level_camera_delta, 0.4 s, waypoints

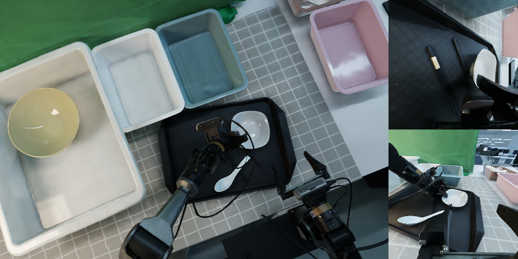R 281 850 59, -39 32 86, 90 -7 43, 100. L 131 946 159, 47 76 45, 79 -59 16, 18. Camera 982, 0 98 19, 100 0 0

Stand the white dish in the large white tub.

R500500500500500500499 L500500499499500500482
